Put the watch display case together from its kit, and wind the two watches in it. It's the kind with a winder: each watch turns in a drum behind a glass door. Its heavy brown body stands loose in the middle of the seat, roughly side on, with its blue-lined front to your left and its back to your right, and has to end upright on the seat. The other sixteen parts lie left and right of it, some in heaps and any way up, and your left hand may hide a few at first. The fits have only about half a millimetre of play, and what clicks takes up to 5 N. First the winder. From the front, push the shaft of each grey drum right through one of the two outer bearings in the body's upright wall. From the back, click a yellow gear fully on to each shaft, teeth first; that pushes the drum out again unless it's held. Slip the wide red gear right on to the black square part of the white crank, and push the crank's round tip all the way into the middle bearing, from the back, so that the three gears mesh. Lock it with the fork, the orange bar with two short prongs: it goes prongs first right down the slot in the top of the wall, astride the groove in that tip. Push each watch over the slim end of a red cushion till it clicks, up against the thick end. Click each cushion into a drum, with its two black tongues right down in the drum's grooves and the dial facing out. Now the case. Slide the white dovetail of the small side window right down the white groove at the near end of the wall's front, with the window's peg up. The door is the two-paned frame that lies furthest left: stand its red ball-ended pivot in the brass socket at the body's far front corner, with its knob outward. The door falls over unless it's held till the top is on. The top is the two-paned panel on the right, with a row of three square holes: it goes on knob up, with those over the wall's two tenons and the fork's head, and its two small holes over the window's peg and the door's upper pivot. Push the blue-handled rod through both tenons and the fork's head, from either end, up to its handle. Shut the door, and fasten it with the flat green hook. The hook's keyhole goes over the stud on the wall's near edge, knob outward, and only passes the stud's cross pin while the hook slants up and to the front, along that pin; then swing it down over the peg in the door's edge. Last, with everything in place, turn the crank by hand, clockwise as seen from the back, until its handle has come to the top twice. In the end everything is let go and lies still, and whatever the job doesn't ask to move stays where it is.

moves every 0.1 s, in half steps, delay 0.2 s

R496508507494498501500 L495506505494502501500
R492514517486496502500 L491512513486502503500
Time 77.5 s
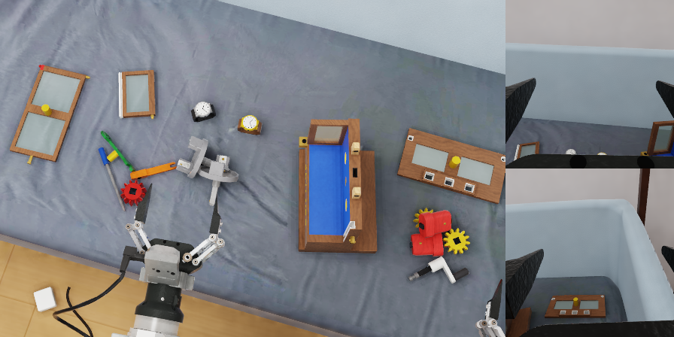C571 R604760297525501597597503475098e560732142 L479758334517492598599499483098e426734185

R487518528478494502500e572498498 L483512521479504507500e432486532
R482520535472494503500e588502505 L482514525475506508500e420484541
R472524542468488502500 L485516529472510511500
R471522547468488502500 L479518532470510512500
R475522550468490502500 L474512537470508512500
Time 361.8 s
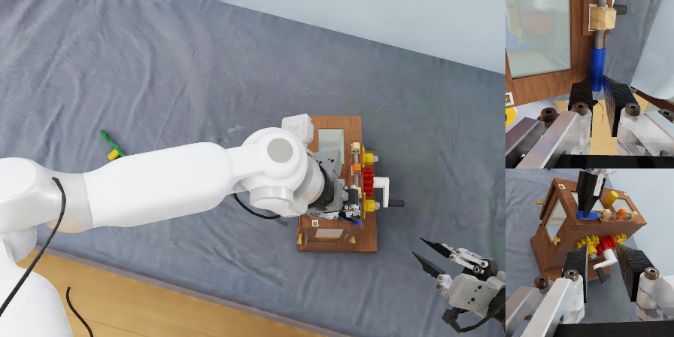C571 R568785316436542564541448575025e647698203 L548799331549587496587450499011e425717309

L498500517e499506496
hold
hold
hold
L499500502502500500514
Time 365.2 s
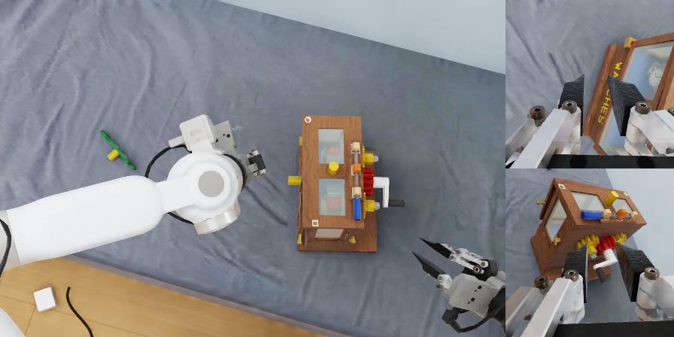C571 R568785316436542564541448575025e647698203 L503801357521588541590465527021e404715295

L453526512506488507500
L453526512508488506500e493514481
L445530518512484507500e494518477
L433540513510480508500
L455526509505488505500
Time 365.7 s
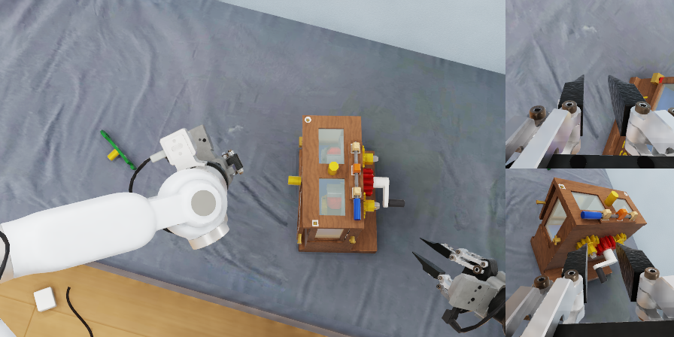C571 R568785316436542564541448575025e647698203 L490807361510585552588468536021e402716291

L457528509506488507500
L446534514510484508500
L436546508511482510500
L458532505506490507500
L460532504505490505500e503524479
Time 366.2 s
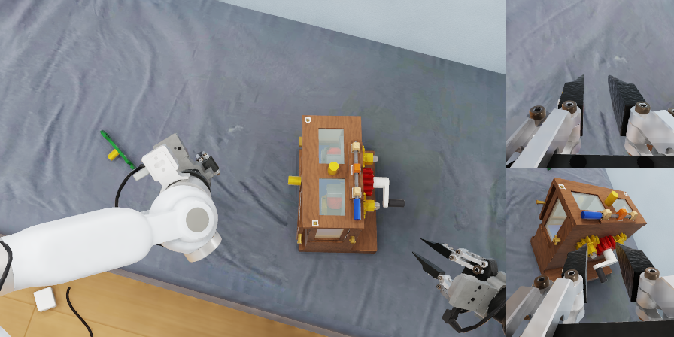C571 R568785316436542564541448575025e647698203 L476815364497580560584469545021e401720288

L451536508510486506500e505534472
L437552504510482508500
L459534502505488505500
L461532502505490505500
L452538506510488506500e512538468
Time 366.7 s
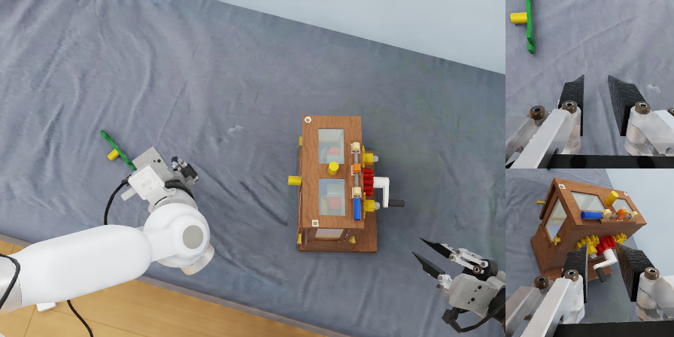C571 R568785316436542564541448575025e647698203 L464824366486575564580471552021e402726283

L444550500508486508500e516548459
L462538495503488505500
L471526501505490503500
L470520505507492502500
L469524502505492505500e512532466
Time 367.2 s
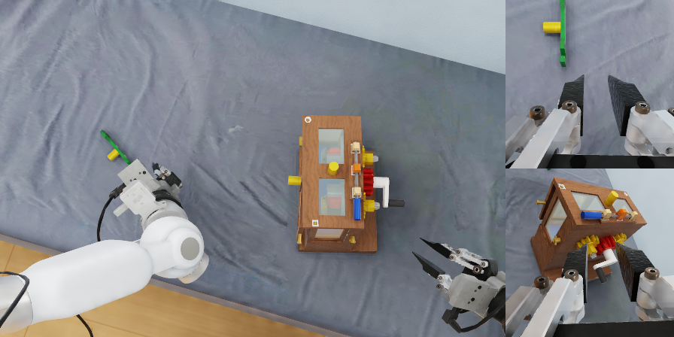C571 R568785316436542564541448575025e647698203 L454832366476570567576471558021e405733277

L476520502503494503500e515534461
L481520497500494500500
L482514501502494501500
L486510503502496501500e513522476
L490510502502496501500e513526470
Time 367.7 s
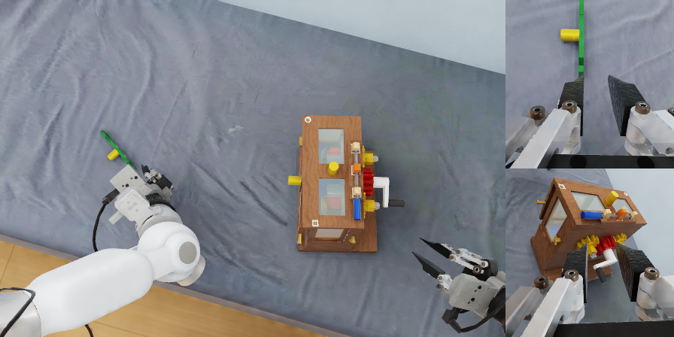C571 R568785316436542564541448575025e647698203 L448837366471567568574470561021e407738271

L485512500
L485512500502496501500
L488506503e511518479
L496504501e509516479
L500504498
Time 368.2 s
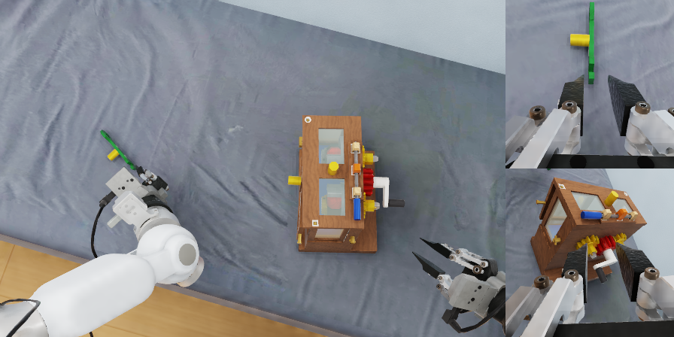C571 R568785316436542564541448575025e647698203 L445839367468565569573470562021e410742267

hold
hold
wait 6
L494510510
L490520517496500501500
L485526522
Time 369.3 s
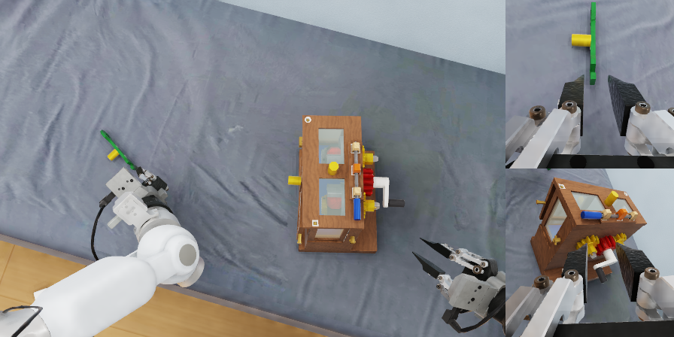C571 R568785316436543564541448575025e647698203 L445840367468565569572470562021e411744265

L486522526e523518492
L486520520e521520486
L488520511
L490518509
L492514510
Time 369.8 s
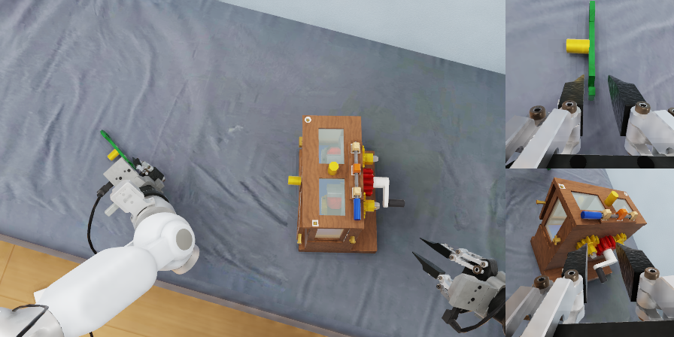C571 R568785316436543564541448575025e647698203 L443845373468566568572471563021e415747265

L496508507500500500480
L498502500500500500480
L500500500500500500488
hold
hold
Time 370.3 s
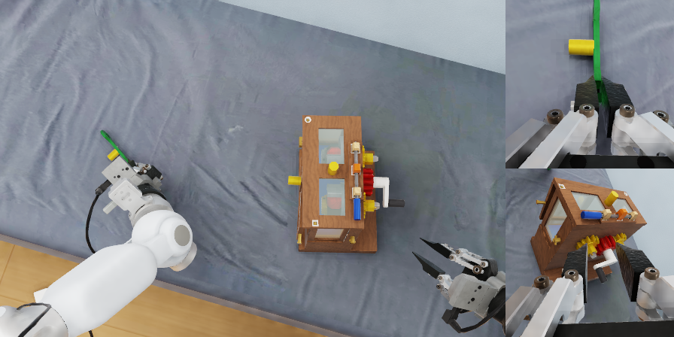C571 R568785316436543564541448575025e647698203 L442847374468566568573471563005e416747266

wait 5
L500486500
L500474500
L500458500e483494482
L500450498e478494479
L500452498
L500456502
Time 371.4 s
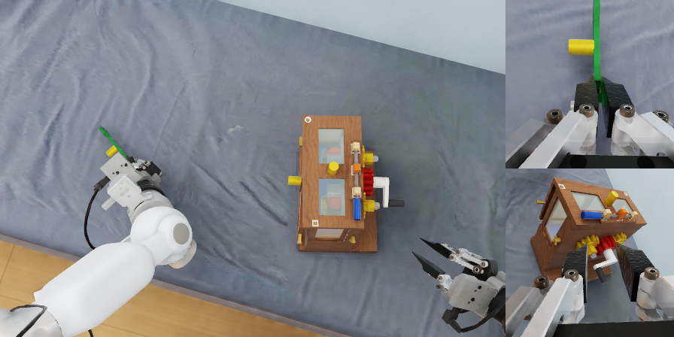C571 R568785316436543564541448575025e647698203 L442841374467566567573472563005e415746265

L500476500
L498492500
hold
hold
hold
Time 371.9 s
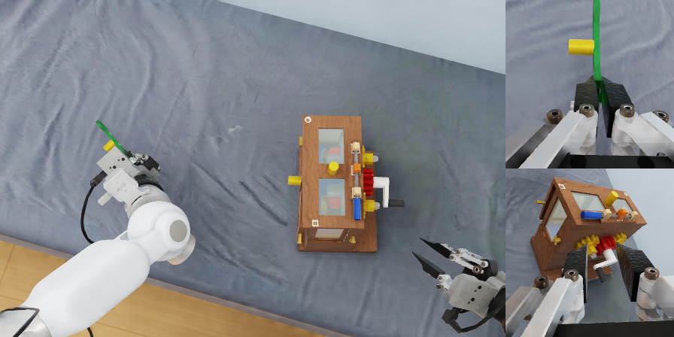C571 R568785316436543564541448575025e647699204 L442834374468566568572471563006e411744263

R495496505498500507500 L516490496497502495496
R490494511495500514500 L535478491495504489496
R488490518494500518500 L554462493494506485496
R487488522493500520500 L559458489494506483496
R488488519494500518500 L556460492494506483496
R488488519494500518500 L555460490494506483496
R486486520493500520500 L557458490494506483496
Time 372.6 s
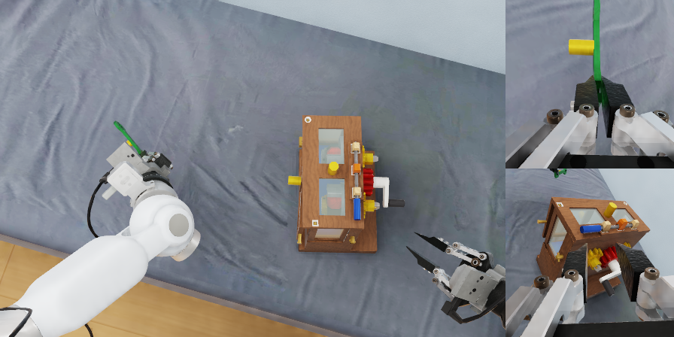C571 R565783319430536562548460578025e647701207 L453827371479574564571466562006e408742263

R486486524493500522500 L562454491493508481496
R492492518497500513500 L540470496495504489496e502504493
R494494516497502513500 L538468496497504488496e504506493
R490488517495502520500 L556468486494506483496
R486490518493500522500 L565456488493506481496
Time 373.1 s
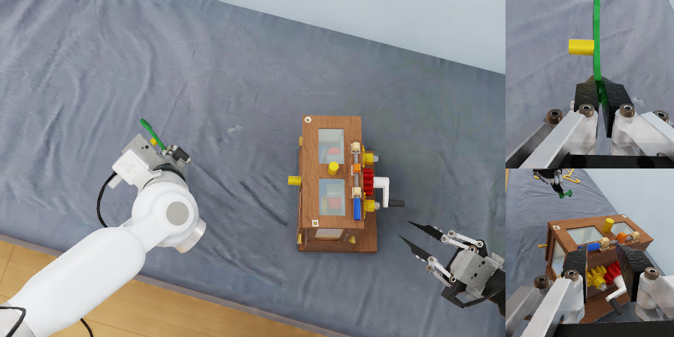C571 R562780323425528560554473580025e645706210 L465819369492579560569461561006e407741263

R491496513495500514500e491528504 L540468496495504489496
R493496514495500514500e488530503 L541466500497504488496
R492492517493500520500 L553462491494506485496
R488492519493500522500 L566452492493506481496
R493498514495500514500 L545466497497504486496
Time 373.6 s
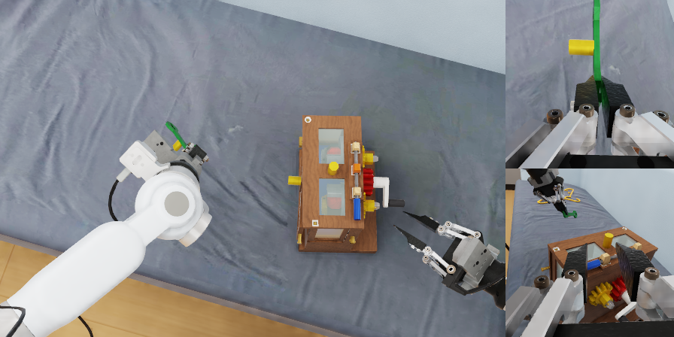C571 R559778326422519559557485581025e644710212 L477812366504583556567456560006e407742263

R493498512495500514500 L545466497497504486496
R494494516493500520500 L553464491494506483496
R490494517493500522500e481540507 L566452493493506481496e522516505
R495498514495502514500e483534498 L543466497497504488496e519514501
R495498514496502516500 L547466496497504486496
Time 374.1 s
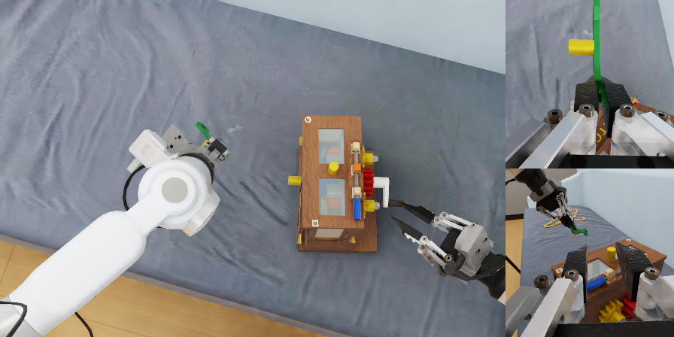C571 R557776329419509558558500581025e641716216 L490804363518585550563451560006e409742265

R493496514493500520500 L553464491494506483496
R492496517493500522500 L566454492493506481496
R495498514495500514500 L542468495497504488496
R495500514495500514500e481530499 L544466495497504488496
R496496516492502518500e475538500 L553462491494506483496
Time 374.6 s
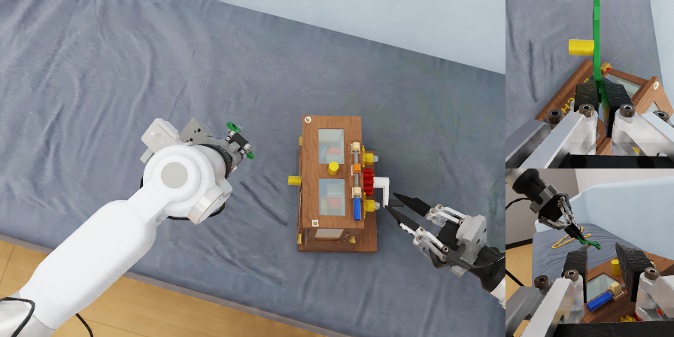C571 R556774332418499558557514581025e637723218 L502795361531584544559447560006e413745267

R494496518491502523500 L566452493493508481496
R496500509496500516500 L541468498495504489496
R497500513496502516500 L545468497497504486496
R498498515493502520500 L553462491494504483496
R494498516491500523500 L564454490493506481496
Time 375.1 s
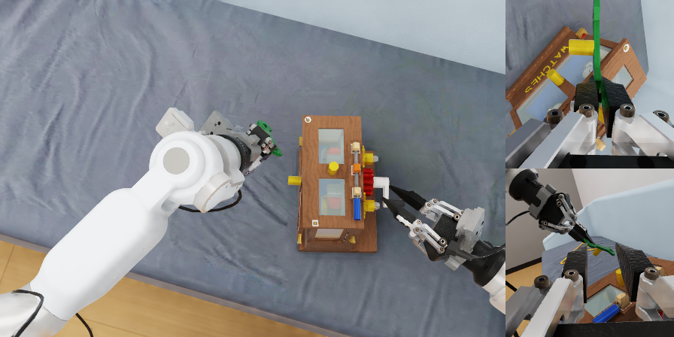C571 R555773335419490558554526580025e633730219 L514787359543582538556443560006e418747270

R497500511495500514500 L542468495497504488496
R497500511495500514500e478526502 L542470495495504489496
R497498513493500520500e472532503 L553464491492506484496e516498523
R498500517491502523500 L564452492493506481496e519498526
R499502511495502514500 L538472496497504488496
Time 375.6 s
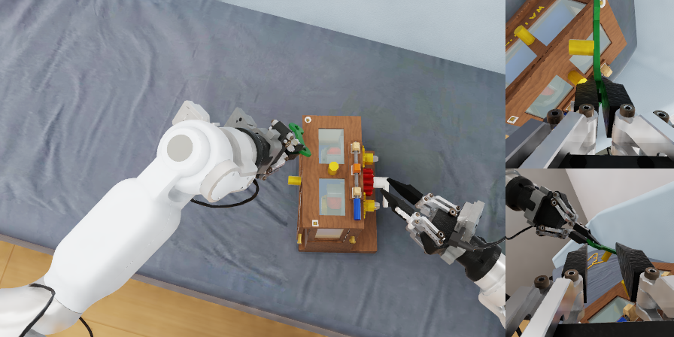C571 R554772338422481559549539578025e628735221 L526779356555578531551440562006e423748272

R499502511496502516500 L542472494495504489496
R500500515493500522500 L553466491492506485496
R498502515491500523500 L564456490493506481496
R499502511495500514500 L538474496495504489496
R501502510493500514500 L532478496496502491496e508496515
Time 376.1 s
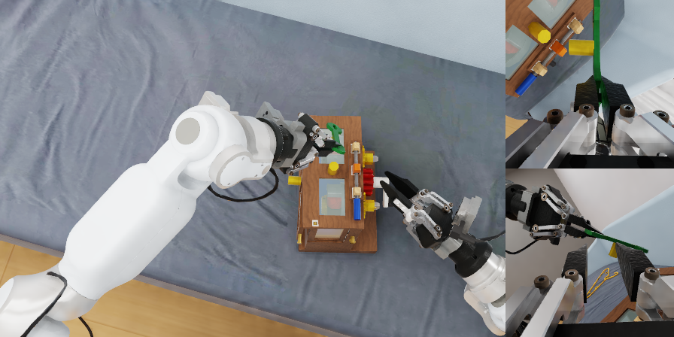C571 R554772341426471561541552575025e623741223 L539770353566571524545437563006e428749277

R503502514492502518500 L534474496495502489496e510496516
R501502512495502520500 L533476494498504490496
R498504509496500516500 L526484497498504492496
R501504510494500516500 L524484498497502495496
R503502512494500516500 L520486499497502495496
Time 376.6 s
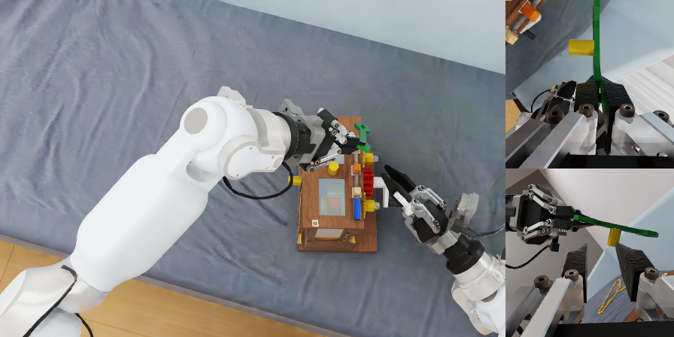C571 R554772343431464563533561572025e618745225 L547764352573566520541435564006e432749279

R501504510494500516500 L518486498499502494496
R501502510495502514500 L514490498
R500502506496502509500 L512492499499500496496
R502502508495500514500 L508496498
R505502511493500520500
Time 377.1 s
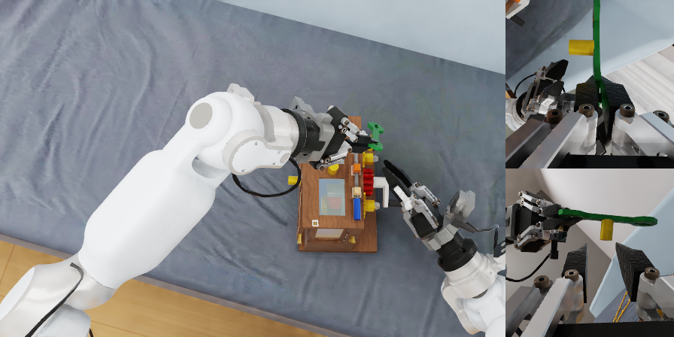C571 R554772346436459565525568568025e613748227 L551762351575563517540435565006e434749280

R501504512494502518500e468522502
R498504509495502514500e473518499
R501502504498502509500
hold
hold
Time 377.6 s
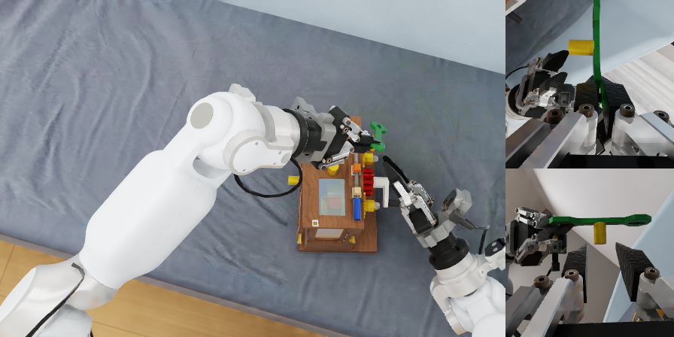C571 R554772348442454567516574565025e608751227 L552761351576563517539435565006e435750280

hold
hold
R489492513498500499500
R477484524497498497500
R472474528
R474476527
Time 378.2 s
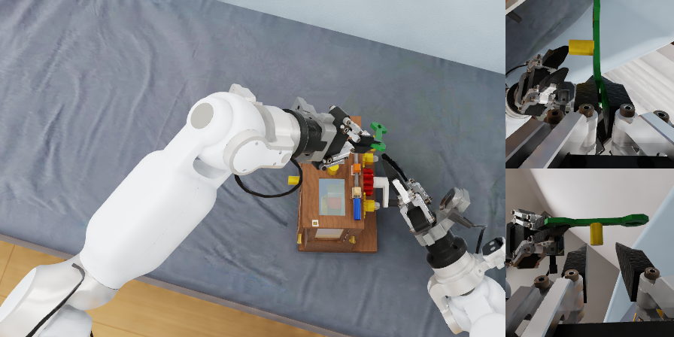C571 R553772349442455568516575564025e608751228 L552761351576563517539435565006e435750280

R475482523
R476486519
R486490510500500500475
R493494504500500500475
R496500501500500498485
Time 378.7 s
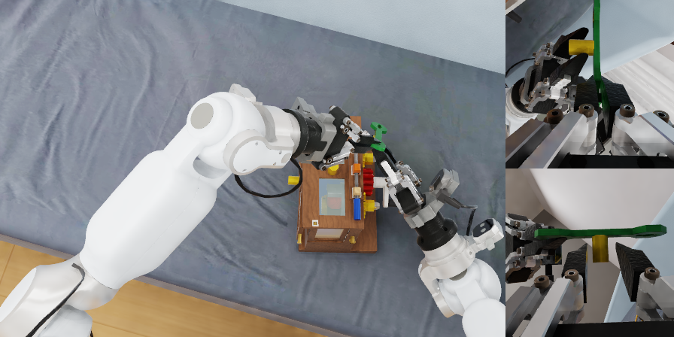C571 R549768355442455568516575564020e607751231 L552761351576563517539435565006e435750280

R498500500500500498488
R498500500500500498488
R498502499500500500488
hold
hold
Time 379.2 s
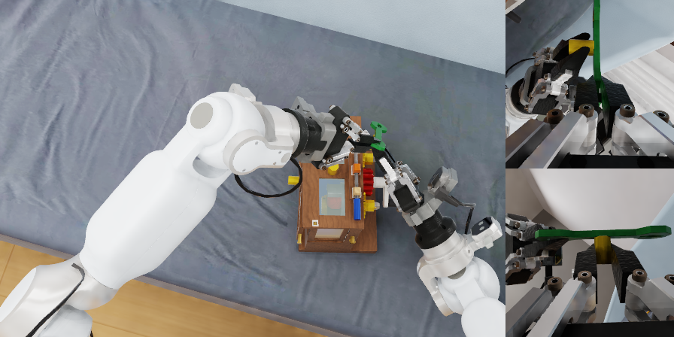C571 R548767355442455568517575564013e607751231 L552761351576563517539435565006e435750280

hold
hold
L500500500500500500514
L500500500500500500511
L500498500500500500509
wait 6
L487490499
L476482496
L479488499
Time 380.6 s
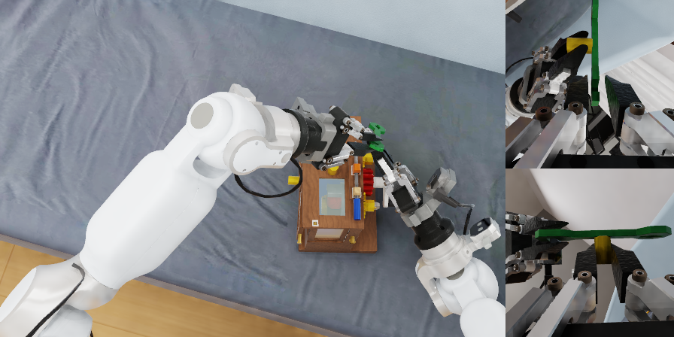C571 R548768355442455568517575564013e607751231 L552760351576563517539435565015e434750280

L481490499
L480490495
L479488497e494502493
L483492498e499502494
L491494498
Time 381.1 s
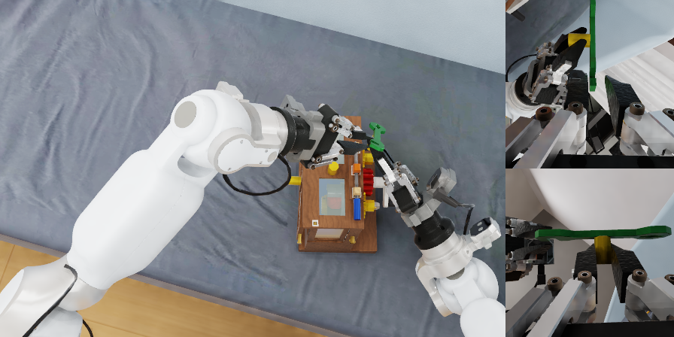C571 R548768355442455568517575564013e607751231 L547757350576563517539435565015e432749280

L491494498
L489494497
L485494500
L487494497
L492498500
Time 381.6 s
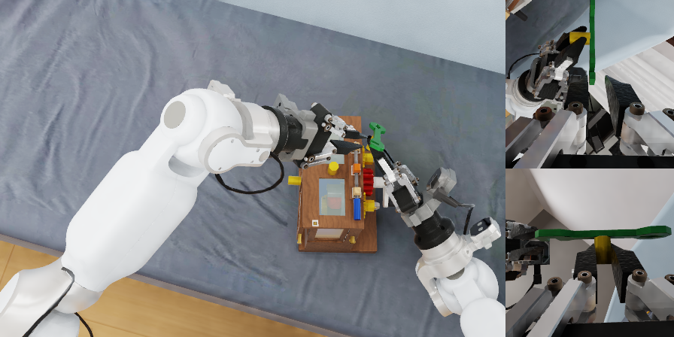C571 R548768355442455568517575564013e607751230 L545754349576563517539435565015e431749279

L496500499
L496502501
L496502501
L496504501
L498504500
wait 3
R496502484495498495490 L492512485506502500500
R492504467489498490490 L485522473515504500500
R484506444482496488490 L478534452521506503500
R476506432480494486490 L473538443525506502500
